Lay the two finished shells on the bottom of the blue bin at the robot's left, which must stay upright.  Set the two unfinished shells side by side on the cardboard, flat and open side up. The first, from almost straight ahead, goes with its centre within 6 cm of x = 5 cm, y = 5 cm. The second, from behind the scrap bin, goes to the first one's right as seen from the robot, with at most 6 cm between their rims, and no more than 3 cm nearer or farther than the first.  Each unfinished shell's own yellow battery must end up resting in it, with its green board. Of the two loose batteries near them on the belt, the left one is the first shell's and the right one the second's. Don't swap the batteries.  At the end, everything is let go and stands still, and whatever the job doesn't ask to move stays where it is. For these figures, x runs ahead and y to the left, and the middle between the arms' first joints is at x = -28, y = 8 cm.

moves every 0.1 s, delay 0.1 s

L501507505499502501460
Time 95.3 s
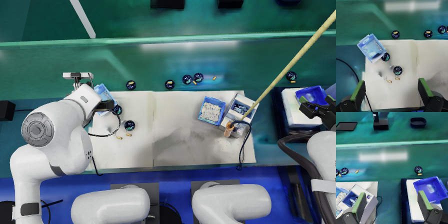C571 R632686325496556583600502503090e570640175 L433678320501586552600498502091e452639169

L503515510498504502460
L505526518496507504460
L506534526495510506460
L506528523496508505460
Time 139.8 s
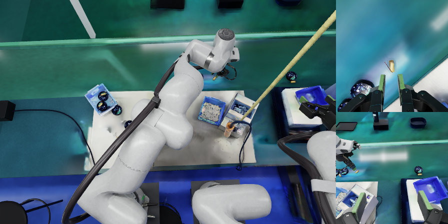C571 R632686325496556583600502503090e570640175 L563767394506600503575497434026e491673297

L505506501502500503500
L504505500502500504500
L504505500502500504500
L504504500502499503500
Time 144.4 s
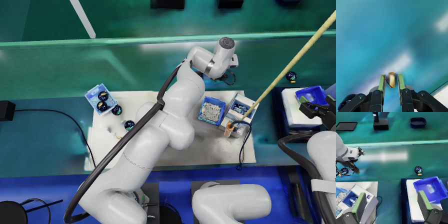C571 R632686325496556583600502503090e570640175 L564780394503600504577500436026e494682297

L501500499500500500474
L501500499500500500478
L501500498500500500489
L500500498500500500491
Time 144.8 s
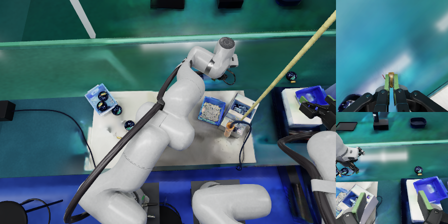C571 R632686325496556583600502503090e570640175 L564780394503600505577500436009e494682297

L500500498500500500491
L500500498499500500491
L500500498
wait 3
L499492499
L499485499
L495474499
L491463500
L475464500498500502491
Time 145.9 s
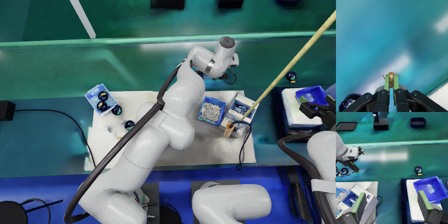C571 R632686325496556583600502503090e570640175 L565776395505600506577500436009e493680297

L460470499496501503491
L459480496496500504491
L457488494496500504491
L462493492496500503491
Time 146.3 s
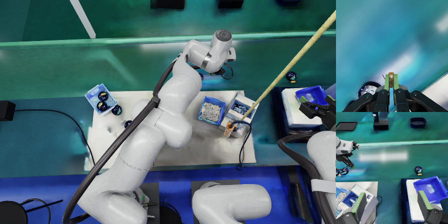C571 R632686325496556583600502503090e570640175 L557770398504600505577500436009e490674298

L466494492496501503491
L473494492497501502491
L477494494
L480493494
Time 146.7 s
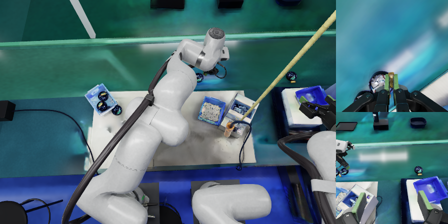C571 R632686325496556583600502503090e570640175 L548770397501600502576500435009e487670298

L482493495
L483493495499500501491
L485494496
L486494497
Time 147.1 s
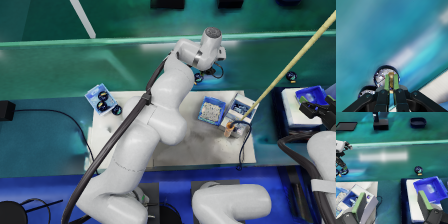C571 R632686325496556583600502503090e570640175 L545770397501600501576500435009e485668298

L486494497
L487494498
L489494498
L491494498
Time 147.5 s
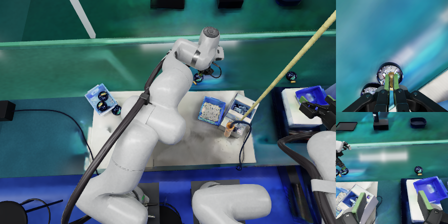C571 R632686325496556583600502503090e570640175 L543770397500600500576500435009e485667298

L493494497
L495494497
L495494497
L495494498
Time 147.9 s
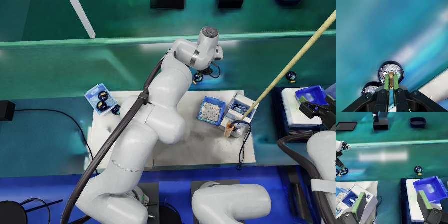C571 R632686325496556583600502503090e570640175 L542770397500600500576500435009e484666298

L496496498
L497498499
hold
hold
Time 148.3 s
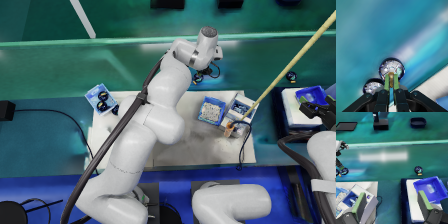C571 R632686325496556583600502503090e570640175 L541768396500600500576500435009e483663298

L501502501
L501501502
L501501502
L501501502
L501501502
L501501502
L501501502
L501501502
L501506502
L500511501
L500516501
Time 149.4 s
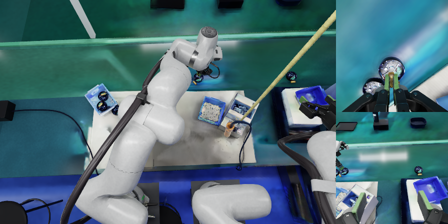C571 R632686325496556583600502503090e570640175 L540769396500600500576500435009e483663298

L500518501
L500517501
L500512501
L501510501
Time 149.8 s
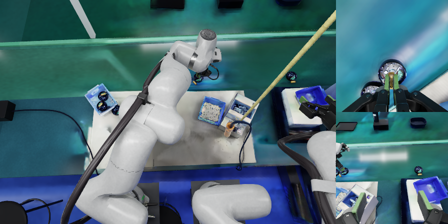C571 R632686325496556583600502503090e570640175 L540773396500600500576500435009e484665298

L501510501
L501509501
L500510501
L500510501
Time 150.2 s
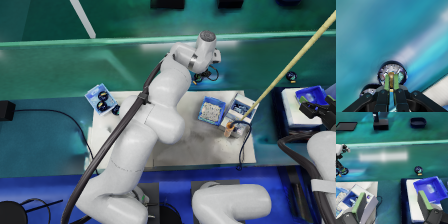C571 R632686325496556583600502503090e570640175 L540775395500600500576500435009e484666299

L500508501
L501506501
L501504501
L501503501
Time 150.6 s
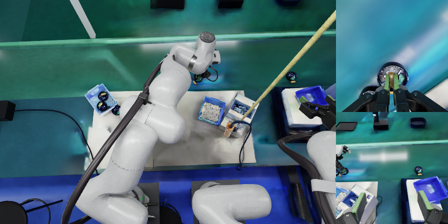C571 R632686325496556583600502503090e570640175 L540776395500600500576500435009e484666299

L501502501
L501502501
L501502501
L501502501
L501502501
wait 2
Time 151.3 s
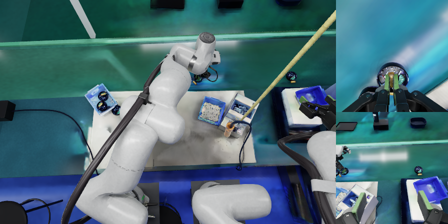C571 R632686325496556583600502503090e570640175 L540777395500600500576500435009e484667299

L501499501
hold
hold
hold
hold
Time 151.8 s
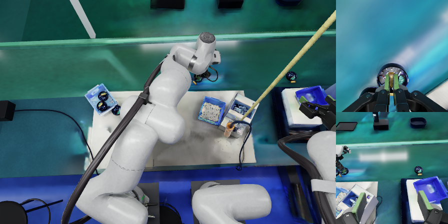C571 R632686325496556583600502503090e570640175 L540777396501600501576500435009e484667299

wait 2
L499500500499500501514
L499500500499500501505
L499500500499500501505
L499500499499500501495
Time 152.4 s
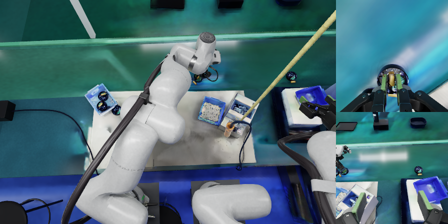C571 R632686325496556583600502503090e570640175 L541777396501600501576500435014e484667299

L499499498
L499499498
L499499498
hold
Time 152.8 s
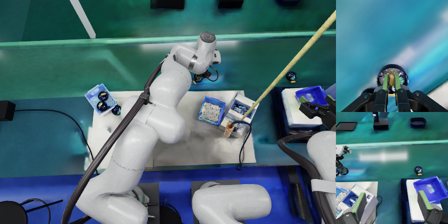C571 R632686325496556583600502503090e570640175 L540777396500600500576500435014e484668299

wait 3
L499495500
L499491500
L499487500
L499484499
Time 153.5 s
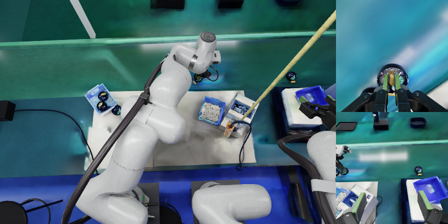C571 R632686325496556583600502503090e570640175 L540776396500600500576500435014e484668299

L499485498
L498486497
L498489497500500500540
L498491496500500500540
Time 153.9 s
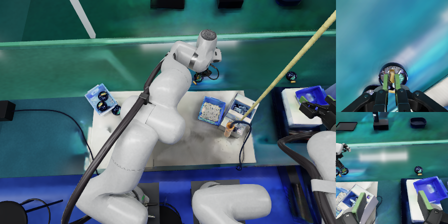C571 R632686325496556583600502503090e570640175 L541774397500600500576500435016e484667299

L498493495500500500540
L498494495499500500540
L498495494499500500536
L499496494499500500526
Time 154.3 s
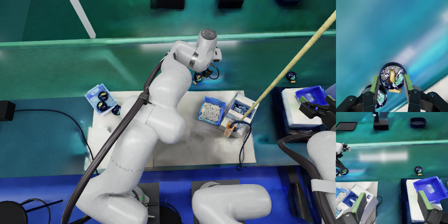C571 R632686325496556583600502503090e570640175 L541773397500600500576500435053e484667299

L499502494500500500515
L499509494500500500506
L499512495
L499514497
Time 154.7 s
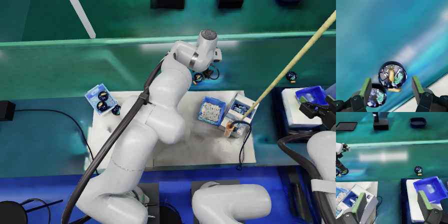C571 R632686325496556583600502503090e570640175 L541773396500600500576500435073e484666299

L500514499
L501515501
L501515502
L502516503
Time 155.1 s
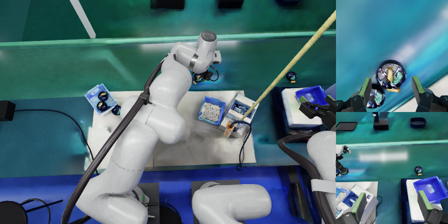C571 R632686325496556583600502503090e570640175 L540776394499600498576500435073e484667299

L503516504
L503513505
L503511505
L503508506503499499500
